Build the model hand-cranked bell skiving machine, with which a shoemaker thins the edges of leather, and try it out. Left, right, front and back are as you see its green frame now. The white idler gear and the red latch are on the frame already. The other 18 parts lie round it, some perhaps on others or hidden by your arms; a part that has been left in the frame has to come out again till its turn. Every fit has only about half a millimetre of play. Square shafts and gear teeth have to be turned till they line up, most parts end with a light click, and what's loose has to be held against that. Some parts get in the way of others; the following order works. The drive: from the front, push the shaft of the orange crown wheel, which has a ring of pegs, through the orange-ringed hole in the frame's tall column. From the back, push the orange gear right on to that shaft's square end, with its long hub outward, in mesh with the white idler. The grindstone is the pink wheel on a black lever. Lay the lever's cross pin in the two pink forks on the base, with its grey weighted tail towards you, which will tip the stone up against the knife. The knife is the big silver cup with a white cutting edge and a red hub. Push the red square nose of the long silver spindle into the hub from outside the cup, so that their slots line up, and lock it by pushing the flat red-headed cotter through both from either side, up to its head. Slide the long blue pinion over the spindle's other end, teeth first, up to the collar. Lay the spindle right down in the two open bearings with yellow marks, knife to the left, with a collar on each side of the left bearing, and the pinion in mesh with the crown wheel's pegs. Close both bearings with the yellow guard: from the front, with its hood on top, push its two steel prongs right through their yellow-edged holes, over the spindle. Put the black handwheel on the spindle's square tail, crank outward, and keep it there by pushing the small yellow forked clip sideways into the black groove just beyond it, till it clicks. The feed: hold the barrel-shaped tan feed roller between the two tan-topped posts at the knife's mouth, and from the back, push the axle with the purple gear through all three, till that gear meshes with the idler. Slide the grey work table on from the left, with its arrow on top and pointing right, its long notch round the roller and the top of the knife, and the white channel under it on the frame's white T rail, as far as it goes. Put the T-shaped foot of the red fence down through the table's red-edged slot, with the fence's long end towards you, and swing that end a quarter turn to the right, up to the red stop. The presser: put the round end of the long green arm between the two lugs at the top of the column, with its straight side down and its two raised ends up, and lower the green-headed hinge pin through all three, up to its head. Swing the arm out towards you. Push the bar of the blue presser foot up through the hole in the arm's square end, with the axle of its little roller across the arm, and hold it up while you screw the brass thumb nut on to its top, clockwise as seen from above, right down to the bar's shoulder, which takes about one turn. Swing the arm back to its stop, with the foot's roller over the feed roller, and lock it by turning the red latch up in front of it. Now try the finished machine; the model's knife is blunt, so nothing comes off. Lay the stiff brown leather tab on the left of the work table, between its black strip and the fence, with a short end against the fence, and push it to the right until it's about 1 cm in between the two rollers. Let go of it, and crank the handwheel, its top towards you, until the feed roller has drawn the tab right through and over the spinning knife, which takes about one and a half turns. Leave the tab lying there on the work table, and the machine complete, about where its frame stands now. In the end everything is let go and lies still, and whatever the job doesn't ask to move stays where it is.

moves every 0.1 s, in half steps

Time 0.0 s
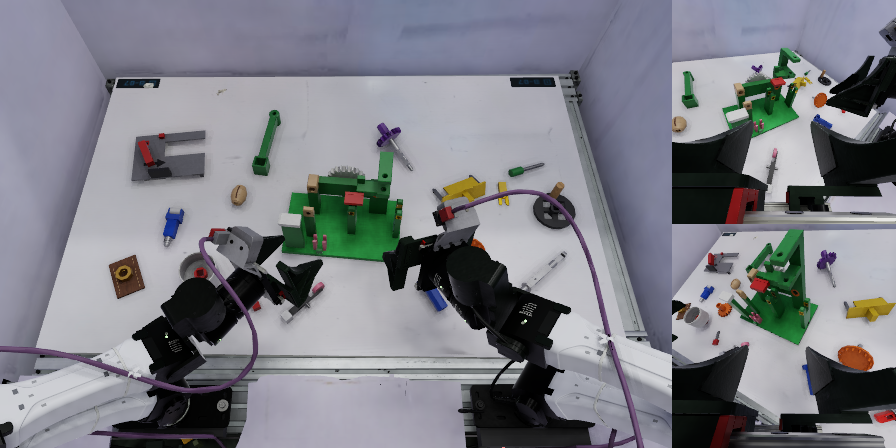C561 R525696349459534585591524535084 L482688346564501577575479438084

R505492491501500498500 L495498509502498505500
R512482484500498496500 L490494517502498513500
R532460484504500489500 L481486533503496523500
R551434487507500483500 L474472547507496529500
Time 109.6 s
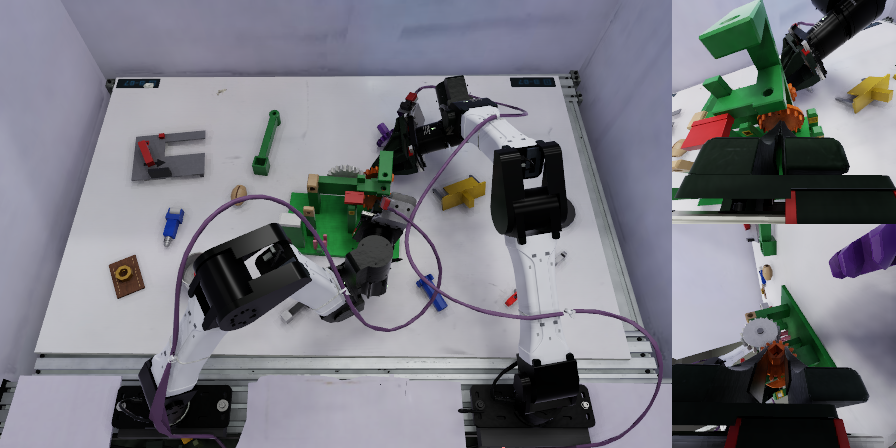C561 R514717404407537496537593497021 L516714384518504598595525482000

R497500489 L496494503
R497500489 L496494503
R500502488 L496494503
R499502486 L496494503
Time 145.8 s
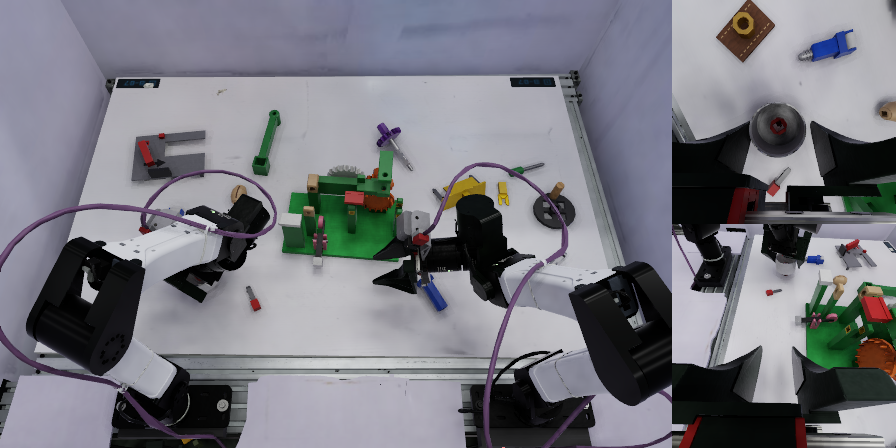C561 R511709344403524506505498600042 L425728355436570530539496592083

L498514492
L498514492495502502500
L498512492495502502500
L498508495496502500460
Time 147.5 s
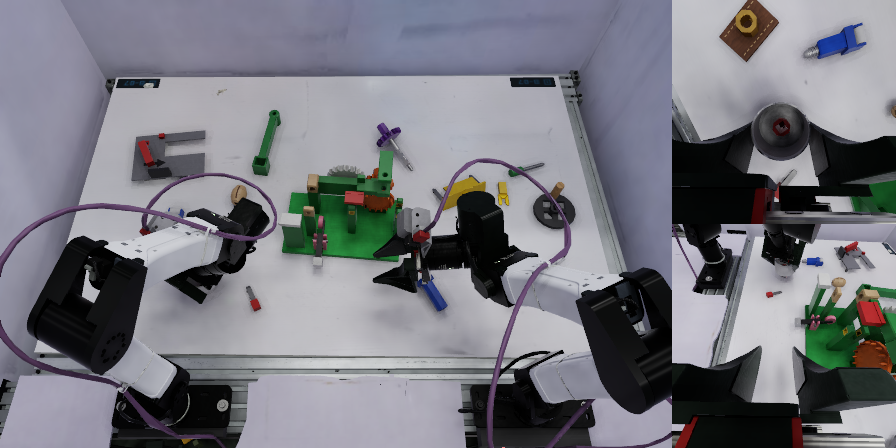C561 R510706345403523506505497600048 L424729353436571528540500592072

R471404516502494505507 L518446513508502491490
R462410511498490508515 L529442521514502483490
R456418510493486508515 L539444529517504478490
R449422513492484509511 L543448529519504474490
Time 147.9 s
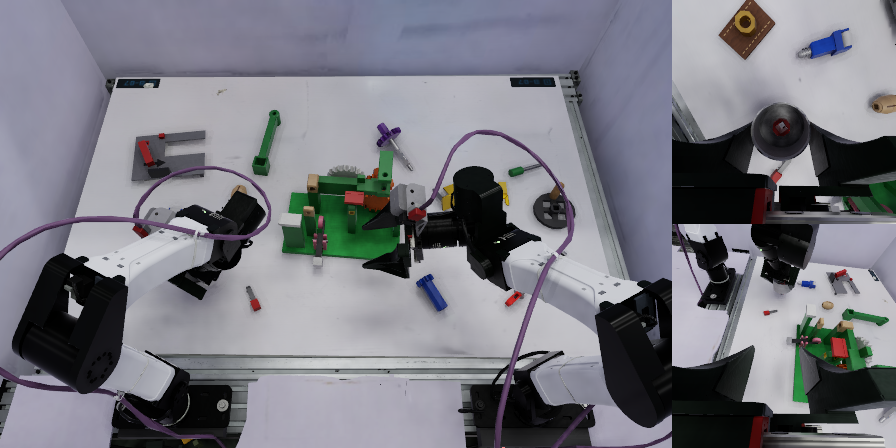C561 R505691348402519502501493600066 L427724354441574532540492591072

R441422515491482511514 L550446533521506471490
R438430513491482511513 L555444533522508469490
R433432513491480511510 L558440535523510467490
R430428514493480512505 L564436538526512466490
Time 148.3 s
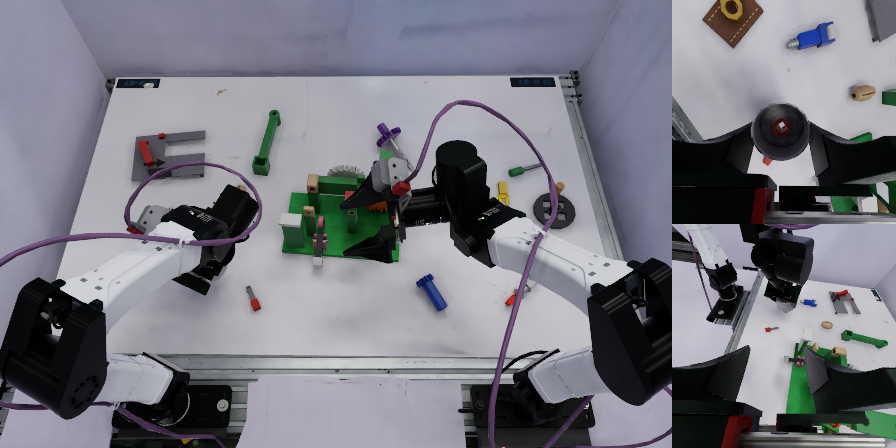C561 R496681351401514494493494600079 L431719355451579538539481590072

R428424514497478514505 L567432540529514466490
R430426511498480515500 L565434539529514466490
R436434508499480513500 L572424540530516462490
R444442505499482511500 L578416541535518458490
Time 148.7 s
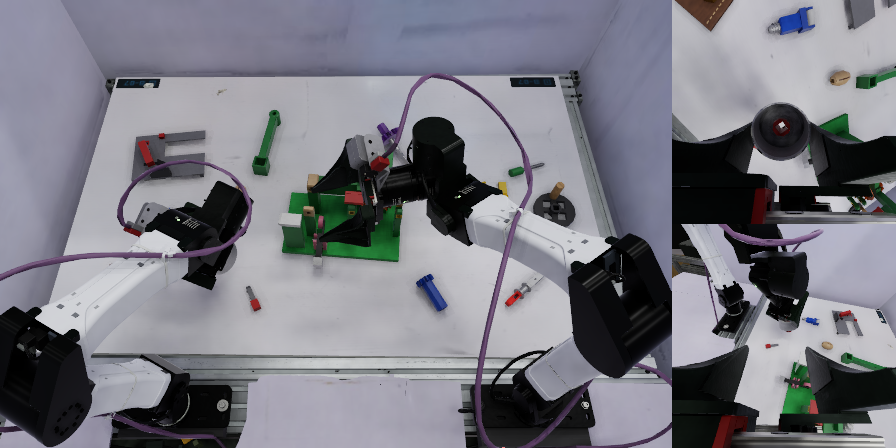C561 R486672352402508484484494598083 L437713356464581547539468586072

R463458505498488508500 L585408541537520454490
R477474503499494506500 L589402538541522452490
R489486503 L588404536541524452490
R491490504 L586408530541526452490
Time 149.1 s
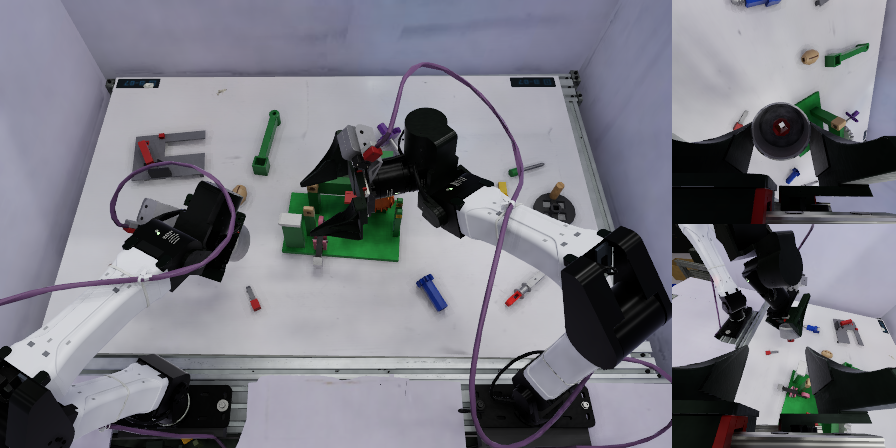C561 R484669352402505481481494598083 L446703359484578560537448577072

R491494504 L585414525543528453490
R491494504 L584424517542530455490
R491494504 L583426512541532456490
R494494503 L583420512543532456490
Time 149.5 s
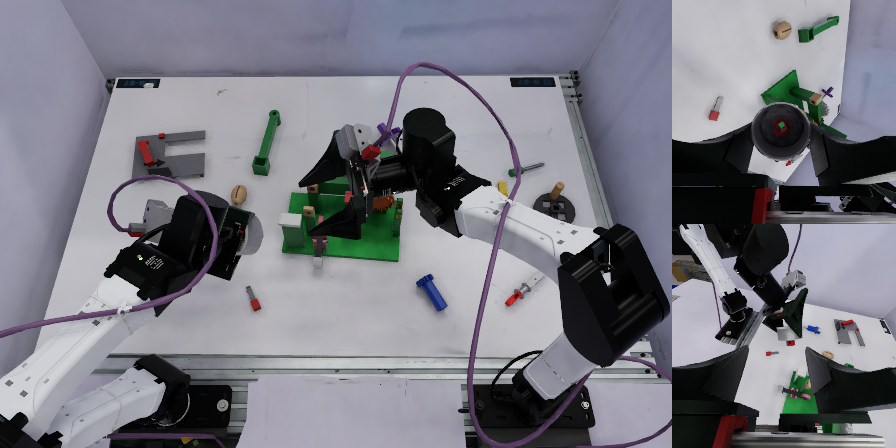C561 R483669353402505480480495598083 L454697358505570572534432565072

R496492503 L582414509546534455490
R499494502 L581412507548534456490
L569418509538528464490
L562418507538526469490
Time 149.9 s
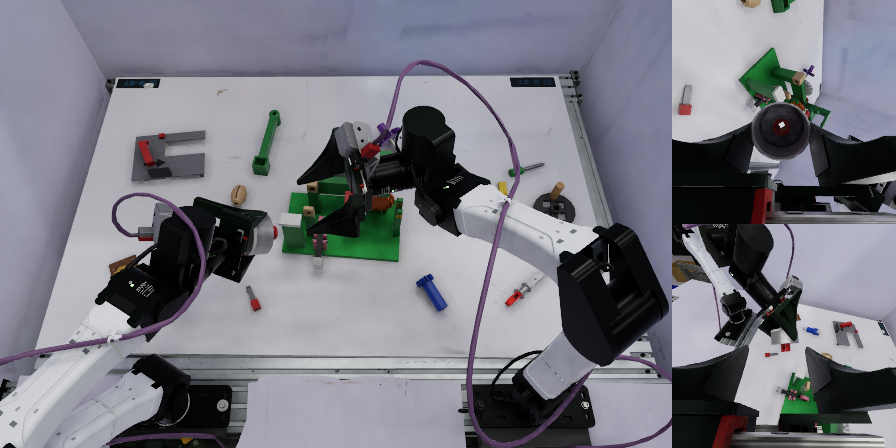C561 R482668353402504480480494598083 L461692357523558578529419551072

L557418505535524469490
L553424500536524472490
L547424499534520473490
L543424501532518476490
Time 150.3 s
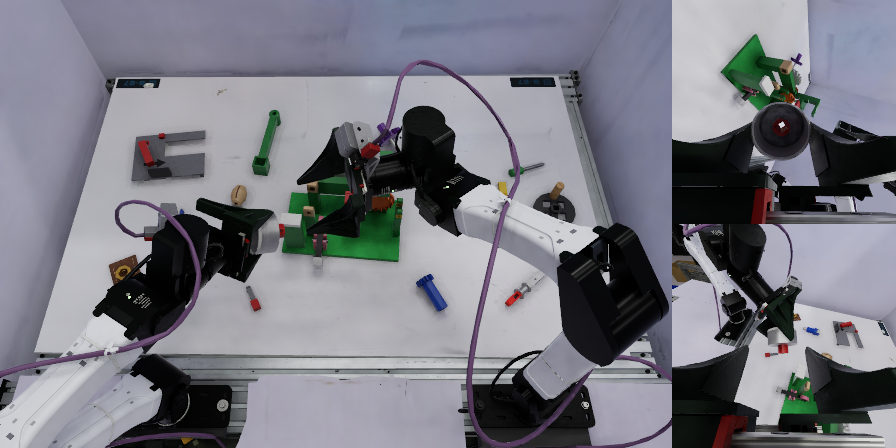C561 R482668353402504480480494598083 L464689356532549581525413542072

L540428502531518478490
L537430500528518479490
L536432497528518479490
L533432498528516479490
